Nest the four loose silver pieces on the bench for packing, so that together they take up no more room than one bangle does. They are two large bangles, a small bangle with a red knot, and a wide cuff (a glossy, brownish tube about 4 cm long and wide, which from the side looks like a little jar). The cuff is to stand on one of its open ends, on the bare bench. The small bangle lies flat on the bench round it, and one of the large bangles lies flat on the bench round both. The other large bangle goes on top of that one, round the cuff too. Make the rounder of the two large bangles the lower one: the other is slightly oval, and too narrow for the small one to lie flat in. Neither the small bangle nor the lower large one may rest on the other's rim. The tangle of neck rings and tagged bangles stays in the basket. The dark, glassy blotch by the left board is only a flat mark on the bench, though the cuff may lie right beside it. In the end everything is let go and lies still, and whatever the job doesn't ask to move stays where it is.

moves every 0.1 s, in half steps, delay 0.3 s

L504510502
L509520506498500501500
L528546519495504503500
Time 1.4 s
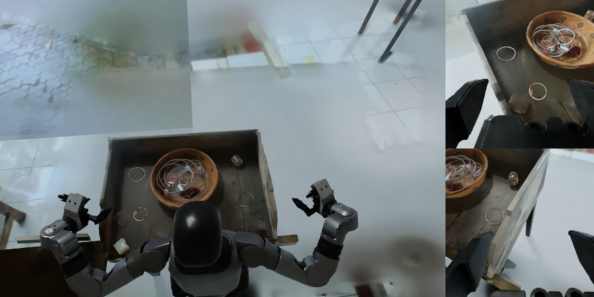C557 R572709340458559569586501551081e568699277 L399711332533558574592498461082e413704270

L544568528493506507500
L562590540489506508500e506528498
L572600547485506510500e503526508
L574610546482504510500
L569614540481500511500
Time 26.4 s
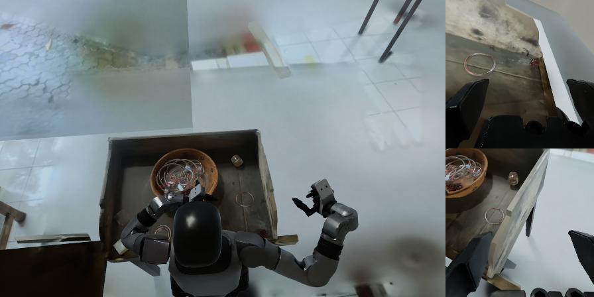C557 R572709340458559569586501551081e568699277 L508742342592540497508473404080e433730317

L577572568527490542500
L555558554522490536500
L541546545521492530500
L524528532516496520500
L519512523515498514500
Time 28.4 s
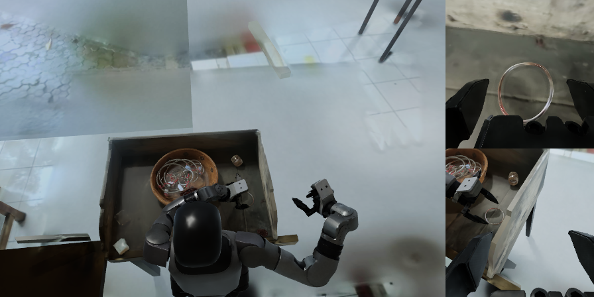C557 R572709340458559569586501551081e568699277 L529759358572568515520500402080e459728330

L500506500
L498510501
L500520500
L499526498
L499528498
L501524497
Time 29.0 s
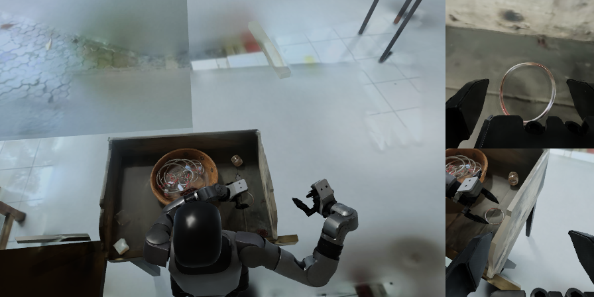C557 R572709340458559569586501551081e568699277 L529761358572568515521500402080e459728330

L501518497
L501512497
L501508494
L501506494
L501504494
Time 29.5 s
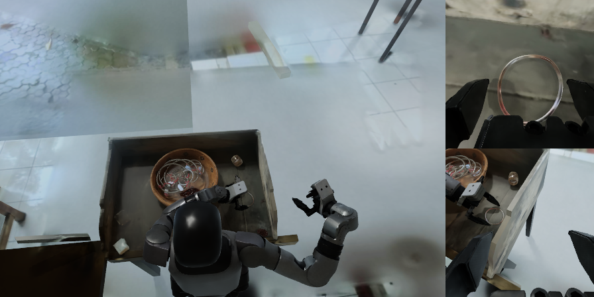C557 R572709340458559569586501551081e568699277 L528765359572568516521500402080e459729329

L502502496
L502502496
hold
L501500497501502502479
L499500498500502500479
L500500500500500500489
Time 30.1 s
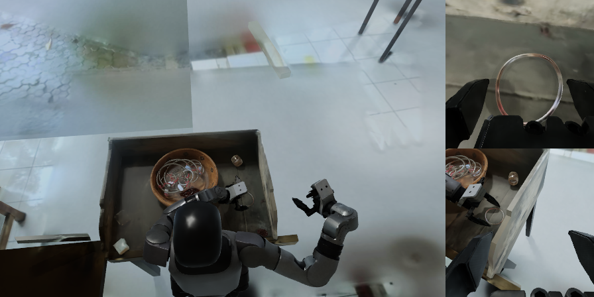C557 R572709340458559569586501551081e568699277 L529766358572568515521500402076e460729329

L500500500500500500492
L498500501500500500492
L500500500500500500491
hold
hold
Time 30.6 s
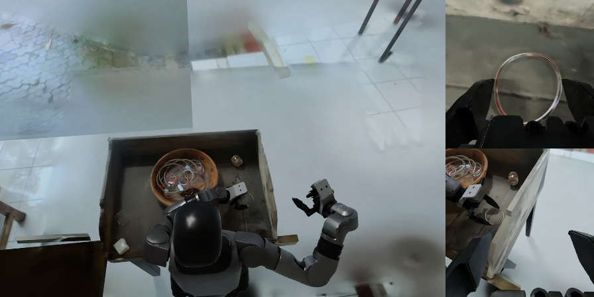C557 R572709340458559569586501551081e568699277 L529766358572568515520500402069e459729329

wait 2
L500494500
L498490501
L494484499499500498490
L492480498498500494490
L481464487495500486490
L471452476491500480490
L457434462489502471490
L450422452489504466490
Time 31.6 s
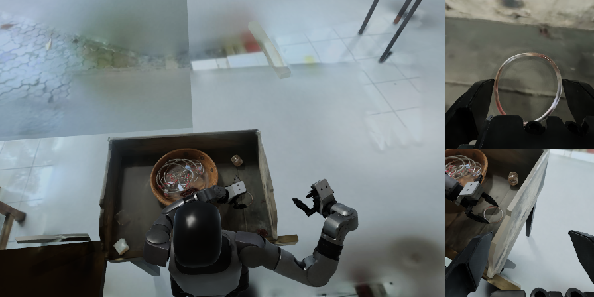C557 R572709340458559569586501551081e568699277 L525762357574566514520498402069e454730327

L437416441489506464490
L429412437491508462490
L416420435494508467490
L407428433495508472490
L401444435500510478490
